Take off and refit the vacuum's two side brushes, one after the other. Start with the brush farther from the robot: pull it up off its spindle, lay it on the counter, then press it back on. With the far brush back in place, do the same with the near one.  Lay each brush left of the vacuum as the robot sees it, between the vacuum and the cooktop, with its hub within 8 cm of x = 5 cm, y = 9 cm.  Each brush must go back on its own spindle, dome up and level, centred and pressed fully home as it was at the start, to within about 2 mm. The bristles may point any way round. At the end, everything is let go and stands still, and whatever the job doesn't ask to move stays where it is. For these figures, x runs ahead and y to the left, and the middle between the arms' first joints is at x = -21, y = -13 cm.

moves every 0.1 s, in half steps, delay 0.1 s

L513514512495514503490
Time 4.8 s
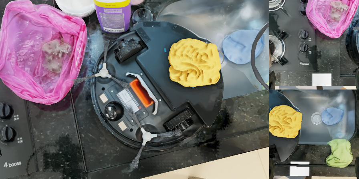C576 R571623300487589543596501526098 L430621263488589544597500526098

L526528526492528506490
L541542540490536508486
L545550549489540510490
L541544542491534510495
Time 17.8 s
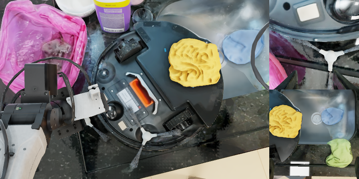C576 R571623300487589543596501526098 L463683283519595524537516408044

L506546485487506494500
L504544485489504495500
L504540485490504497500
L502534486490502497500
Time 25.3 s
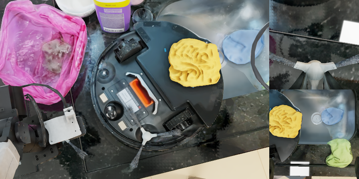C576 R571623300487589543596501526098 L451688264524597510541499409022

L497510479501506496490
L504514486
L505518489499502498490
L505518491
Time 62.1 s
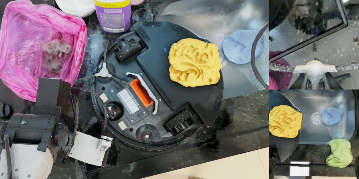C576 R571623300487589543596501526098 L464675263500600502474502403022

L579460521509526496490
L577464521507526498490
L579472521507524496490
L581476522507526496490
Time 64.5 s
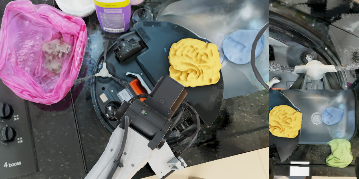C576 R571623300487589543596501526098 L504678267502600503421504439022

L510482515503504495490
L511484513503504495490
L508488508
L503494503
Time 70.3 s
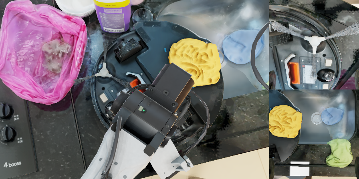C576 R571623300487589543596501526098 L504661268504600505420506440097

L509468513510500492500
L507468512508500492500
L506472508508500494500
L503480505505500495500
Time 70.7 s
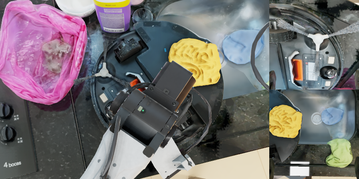C576 R571623300487589543596501526098 L505658269506599508420510441097

L501490502
hold
hold
hold
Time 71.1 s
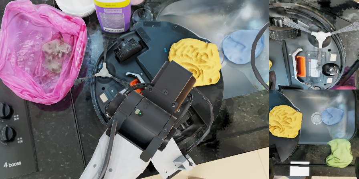C576 R571623300487589543596501526098 L506656269507599509420511441097

hold
hold
hold
hold
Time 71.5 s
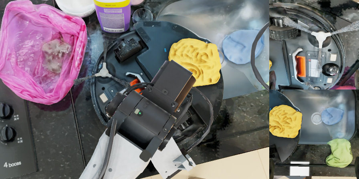C576 R571623300487589543596501526098 L506656269507599509420512441097

hold
hold
hold
hold
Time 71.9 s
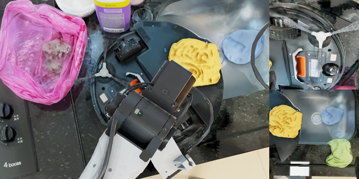C576 R571623300487589543596501526098 L506656269507599509420512441097

hold
hold
hold
hold
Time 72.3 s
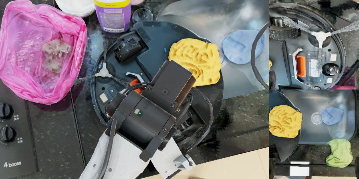C576 R571623300487589543596501526098 L506656269507599509420512441097

done
